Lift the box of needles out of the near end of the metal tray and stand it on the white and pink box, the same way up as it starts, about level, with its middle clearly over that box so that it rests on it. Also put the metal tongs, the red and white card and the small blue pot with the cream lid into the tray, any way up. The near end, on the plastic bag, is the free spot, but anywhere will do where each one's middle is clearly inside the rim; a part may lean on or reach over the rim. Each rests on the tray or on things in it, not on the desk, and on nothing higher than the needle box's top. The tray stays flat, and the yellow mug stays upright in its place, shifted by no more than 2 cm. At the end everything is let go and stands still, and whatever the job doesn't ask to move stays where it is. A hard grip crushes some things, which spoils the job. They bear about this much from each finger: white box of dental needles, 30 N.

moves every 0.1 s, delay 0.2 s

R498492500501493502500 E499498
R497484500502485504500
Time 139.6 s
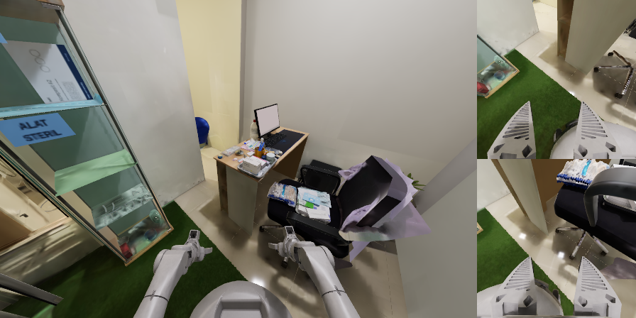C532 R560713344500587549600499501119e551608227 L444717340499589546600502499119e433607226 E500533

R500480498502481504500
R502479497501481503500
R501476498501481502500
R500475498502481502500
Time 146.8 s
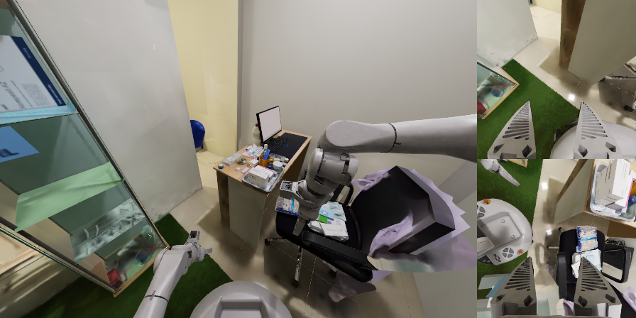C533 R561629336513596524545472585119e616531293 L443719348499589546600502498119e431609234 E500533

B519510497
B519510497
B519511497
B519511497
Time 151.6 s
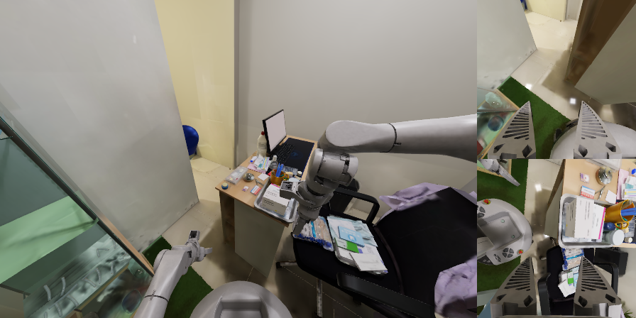C533 R565627337513596525544472586119e621529295 L447717346499589546600502500119e437607232 E500533

B519510497
B519511497
B519511497
B519511497
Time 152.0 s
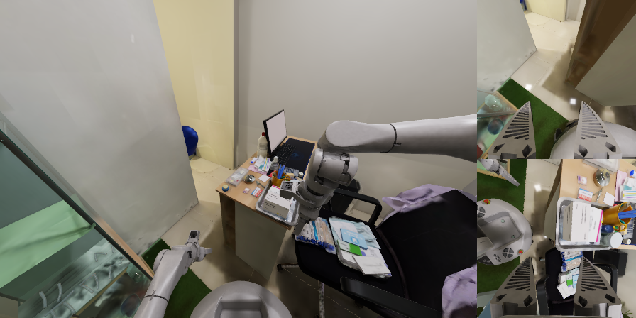C532 R563627336513596525544472585119e619529293 L445717345499589546600502500119e435607231 E500533

B520511497
B520511497
B520511497
B519511497
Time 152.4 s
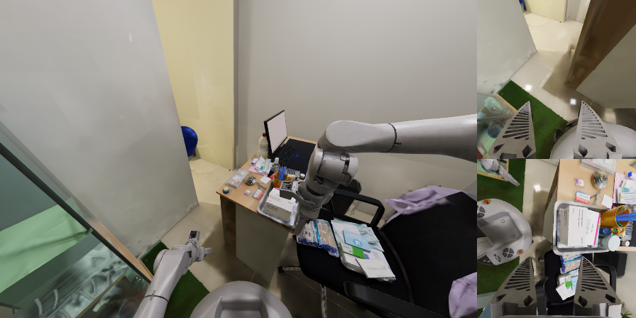C533 R564628335513596525544472585119e620531292 L447718344499589546600502500119e437609230 E500533

B519511497
B519510497
B519510497
B519510497
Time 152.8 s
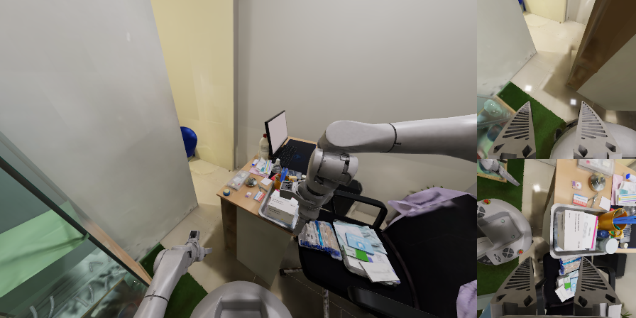C532 R565629338513596525544472586119e621531296 L448719347498589546600502500119e438609233 E500533

B519511497
B519511497
B519511497
B519511497
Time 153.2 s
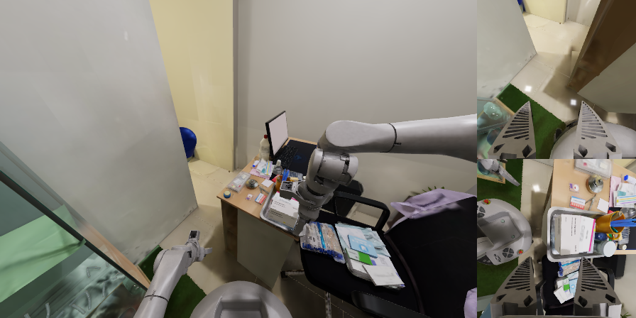C532 R565628339513596525543472586119e621530297 L447718347498589546600502500119e438608233 E500533

B519511497
B519511497
B519511497
B520511497
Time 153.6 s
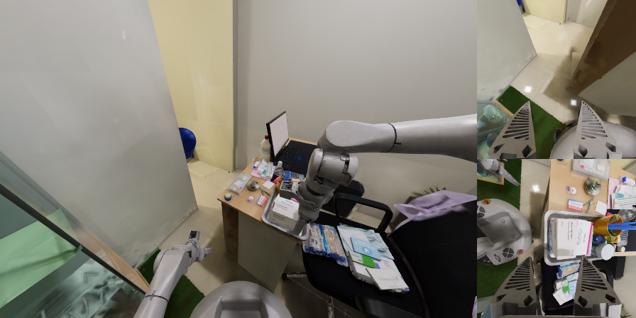C533 R564628336513596525544472585119e620531293 L446718346499589546600502499119e436609232 E500533

B520511497
B520510497
B519510497
B519510497
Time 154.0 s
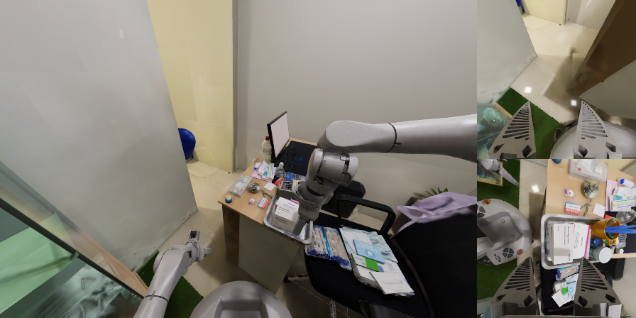C533 R563628334513596525544472585119e619530292 L446718344499589546600502499119e436608230 E500533

B519511497
B519511497
B519511497
B519511497
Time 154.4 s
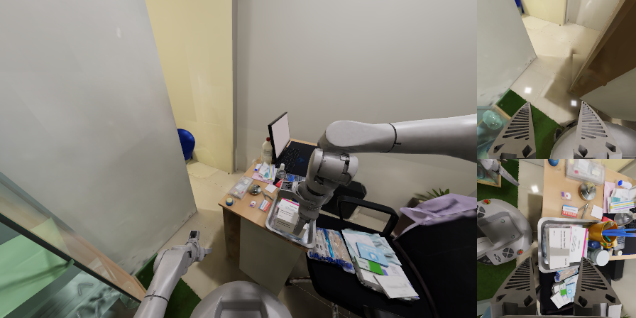C532 R563627338512596525543472586119e620530297 L446717346498589546600502501119e437607232 E500533

B519511497
B515508498
B510506499
B506504500
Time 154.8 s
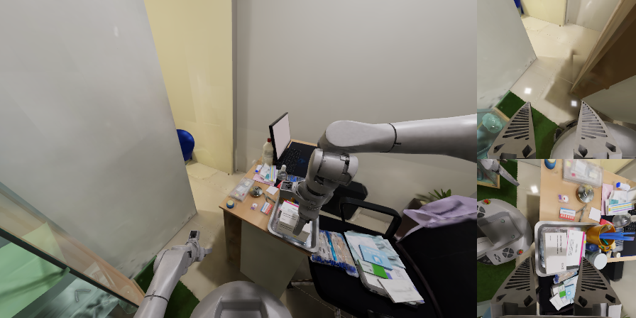C532 R563626334513596525544472586119e619528292 L445716343498589546600502500119e436606228 E500533

hold
hold
hold
hold
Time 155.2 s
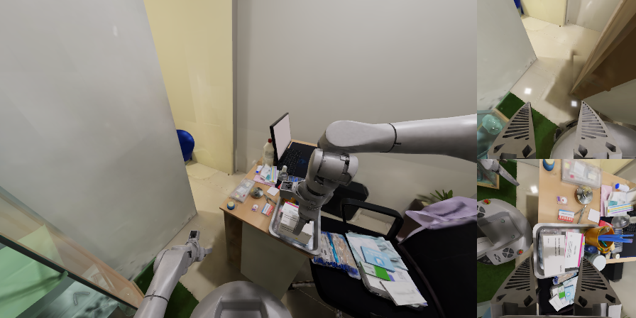C532 R563626333513596525544472586119e619528291 L445716342498589546600502500119e436606228 E500533

R500504498500500500484
R500508496500500500484
R500511496500499500493
R500512497e501494498
R500512498e501491499
R498505506
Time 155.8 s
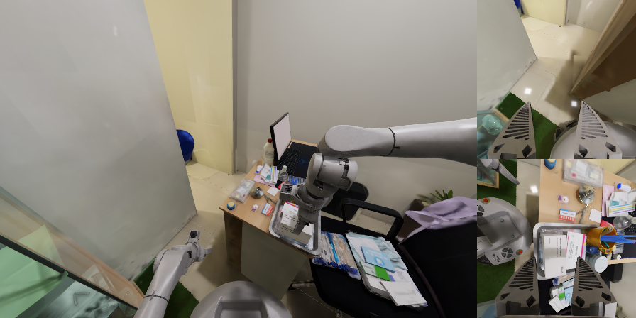C532 R563629332513596525543472586101e619529291 L445716342498589546600502500119e436606228 E500533

R500504504
R501506502
R501508501e500490500
R501508501500499501500e499486500
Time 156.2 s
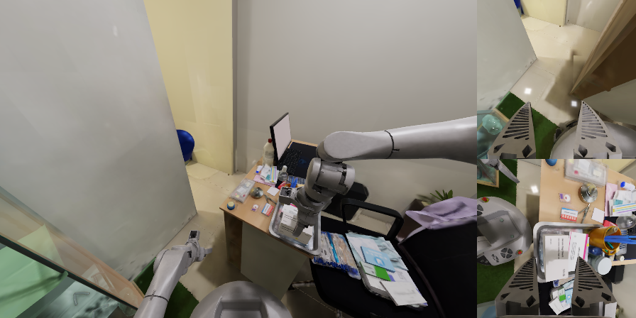C532 R563632333512596525542472586101e619527291 L445716342498589546600502500119e436606228 E500533

R498502507
R499502505
R500505502
R501506500e496489504
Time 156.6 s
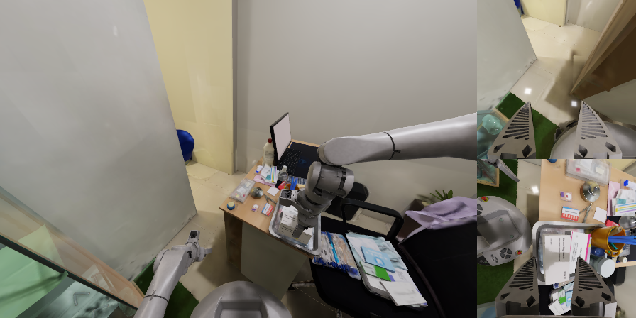C532 R563634333512596526542472586101e619525291 L445716342498589546600502500119e436606228 E500533

R501506500e496485505
R498499508
R499500506
R500503503
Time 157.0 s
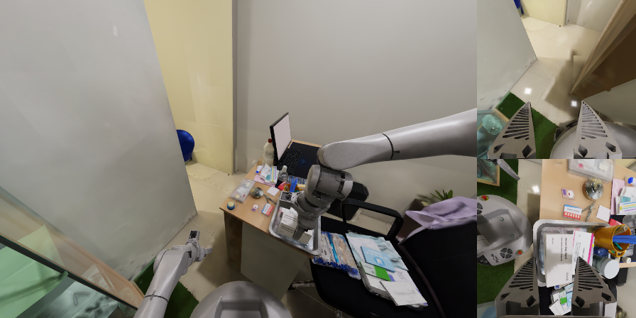C532 R564637333511596525542473587101e619522291 L445716342498589546600502500119e436606228 E500533

R501504501
R501504500e496492504
R500504500e496490504
R498499506
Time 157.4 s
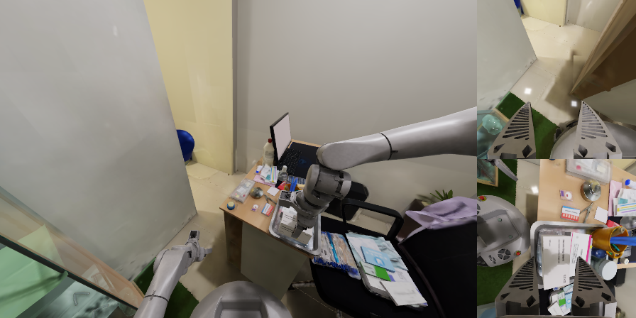C532 R564638333512596525542472587101e618521292 L445716342498589546600502500119e436606228 E500533

R500501504
R501503502
R501503501
R501504500e497496503
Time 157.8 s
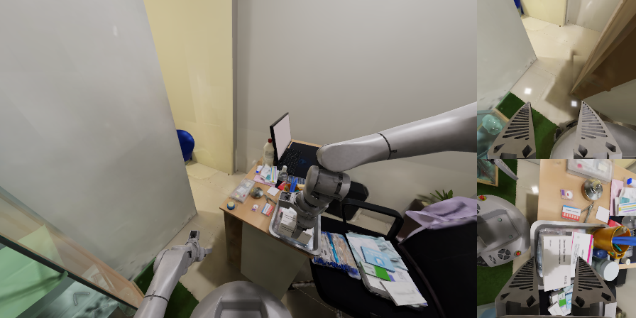C532 R564638334511596526542472586101e617519293 L445716342498589546600502500119e436606228 E500533

R500504500e497495503
R499501504
R500502503
R501502501
